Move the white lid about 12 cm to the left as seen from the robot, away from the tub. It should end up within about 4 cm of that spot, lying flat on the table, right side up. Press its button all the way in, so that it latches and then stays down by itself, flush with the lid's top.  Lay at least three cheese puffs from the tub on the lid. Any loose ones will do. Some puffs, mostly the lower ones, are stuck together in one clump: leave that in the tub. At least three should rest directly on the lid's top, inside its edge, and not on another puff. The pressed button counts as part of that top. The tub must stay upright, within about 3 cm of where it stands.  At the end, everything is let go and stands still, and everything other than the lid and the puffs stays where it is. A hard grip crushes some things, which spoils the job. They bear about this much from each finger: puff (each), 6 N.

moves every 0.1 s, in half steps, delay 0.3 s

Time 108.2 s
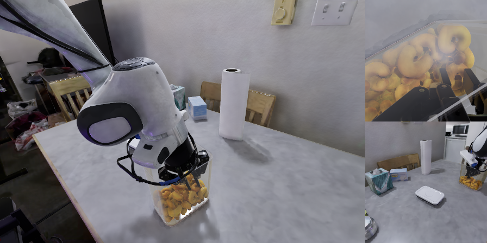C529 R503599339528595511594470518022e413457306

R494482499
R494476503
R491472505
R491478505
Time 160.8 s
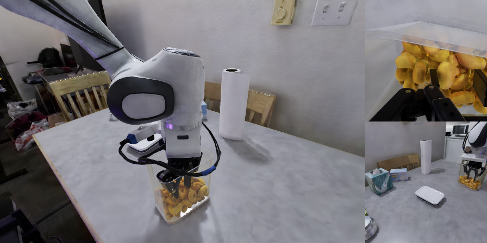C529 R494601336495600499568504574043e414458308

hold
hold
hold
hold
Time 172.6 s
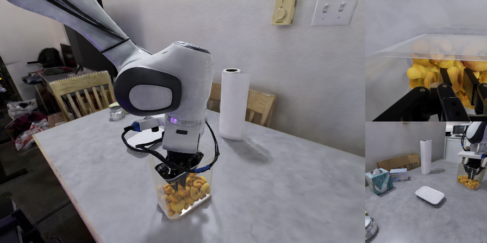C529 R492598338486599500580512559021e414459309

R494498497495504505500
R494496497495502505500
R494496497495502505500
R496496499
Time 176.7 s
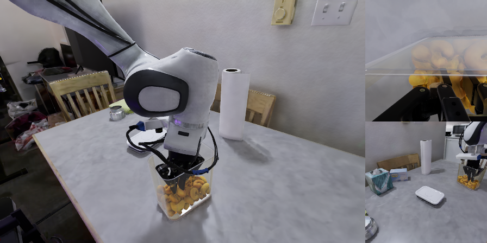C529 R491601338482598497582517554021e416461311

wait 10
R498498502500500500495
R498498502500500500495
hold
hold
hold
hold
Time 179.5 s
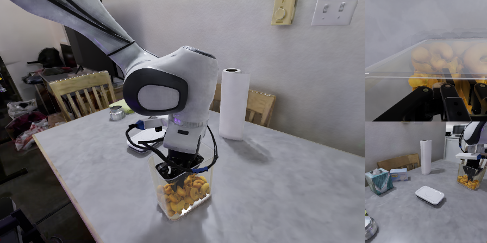C529 R491600339482598498582516555016e415461310

R499488490496500503500
R499490490
R501494490
R499494490494498503500
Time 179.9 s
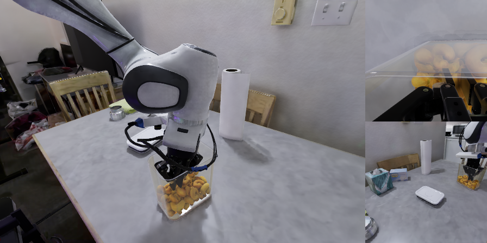C529 R490599339481598498582517555016e415460310

R499496490494498503500
R499496490494498503500
R503496492
R505496495
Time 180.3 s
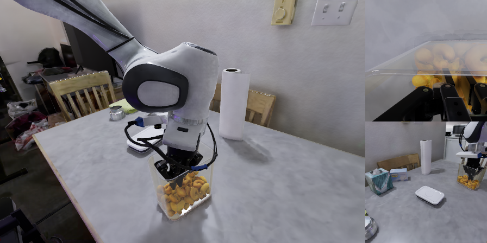C529 R490598338480598498582518554016e415460310

R506498497
R504500499
R504502501
R502504500
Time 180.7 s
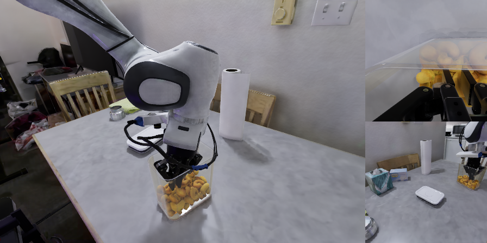C529 R490597337479598496581520555016e415460310

R502504500
R502506500
R502506500
R502506500
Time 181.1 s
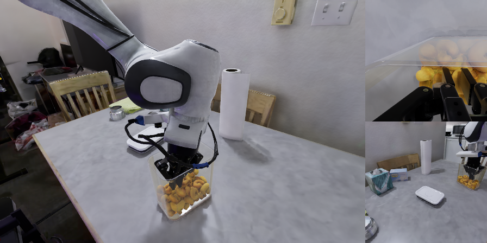C529 R490597337479598495581520555016e415460310

R502504500
R502504500
hold
hold
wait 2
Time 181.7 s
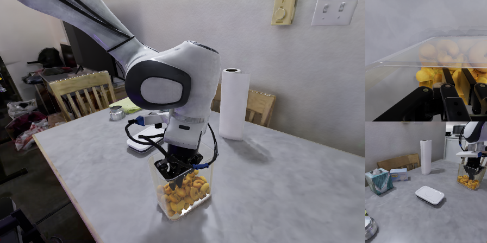C529 R490598337479598495581520555016e415460310

hold
R502500502502500498506
R502502502502500498506
R504502503503502496500
R504502503
R504502503
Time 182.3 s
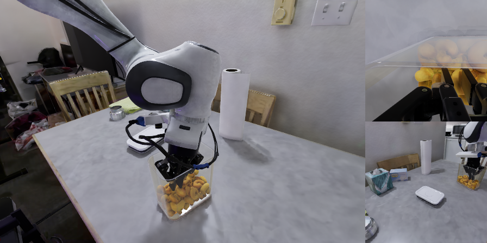C529 R490598337479598495581520555022e415460310

R504502503
R504502503
hold
hold
R496502499
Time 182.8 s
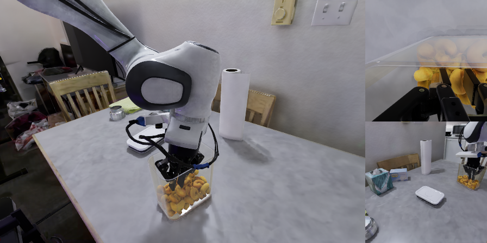C529 R491598337480598495582519555022e415460310

R494502501
R494502501
R496500503
R497498504
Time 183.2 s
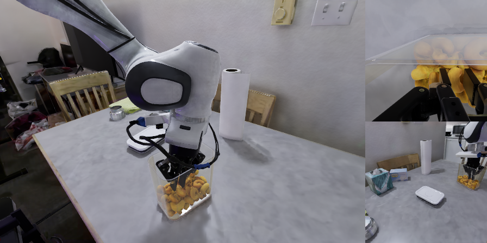C529 R491598337481598495582519554022e415460310

R497498504
R497498504
R498498502
hold
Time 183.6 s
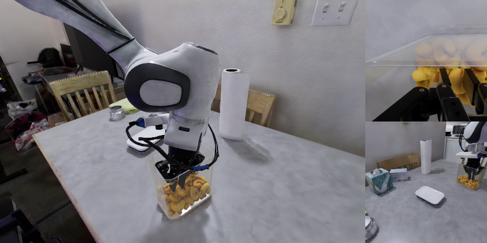C529 R491598337481598496582518554022e415460310

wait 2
R498502500502498500500
R498506500
R498508500
R500508500
R500510500
R502510500
R502510500
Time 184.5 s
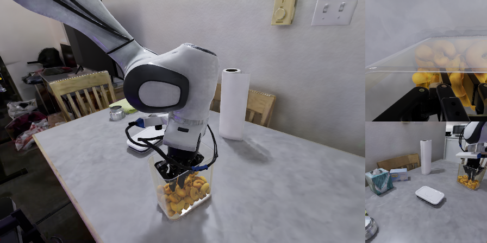C529 R491599338481598496582518554022e415460310

R504510499
R504510499
R506510499
R506510499
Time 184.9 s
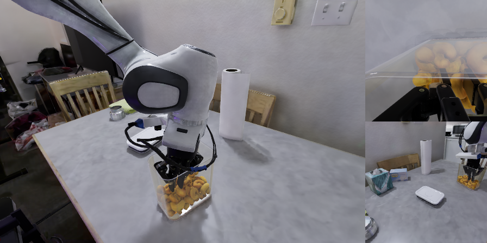C529 R490599338481598496582518554022e415461310

R506510499
R506510497
R506508497
R506504499
R506502503
R505498505
R503498504
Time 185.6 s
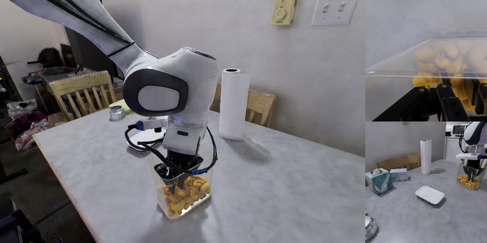C529 R490601337481598496582518555022e415461311

R502498502
hold
hold
hold
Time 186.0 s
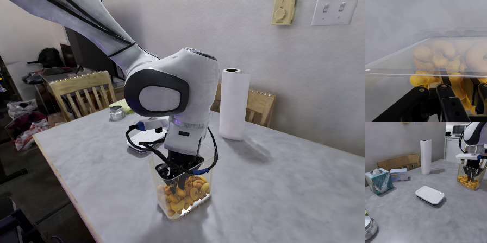C529 R491601338481598497582518555022e416461311

R500500500500500500493
R500500500500500500493
R498500500500500500495
hold
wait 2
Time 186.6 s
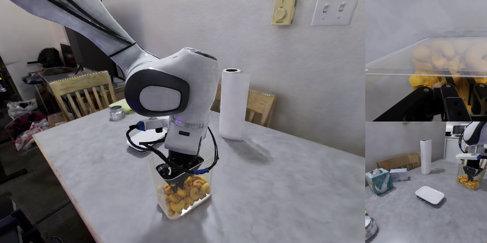C529 R491601338481598497582518555015e416461311

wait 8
R498498500
R496496497
R496492497498500502500
R494488497
R495486495497500504500
R495482495
R495480495
R497478496
R497478496
R497478496
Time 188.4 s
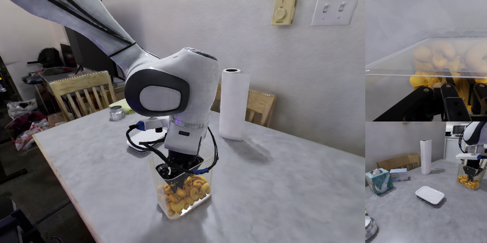C529 R491601338480598497582518555015e416461311

R497480496
R499480496
R499480494
R499482494
R499486494
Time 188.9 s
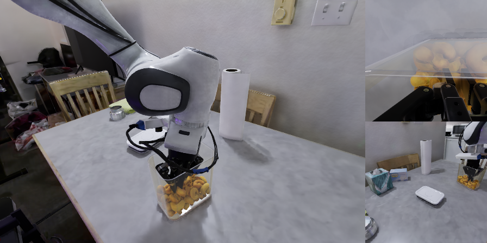C529 R490600338480598497581518555015e416461310

R501492494
R499498496
R499504496
R498504498
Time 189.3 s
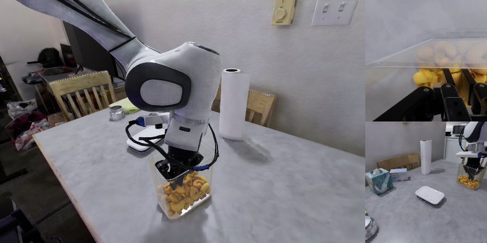C529 R490598338479598497581519555015e415460310

R498504498
R498504498
R500504498
R500504498
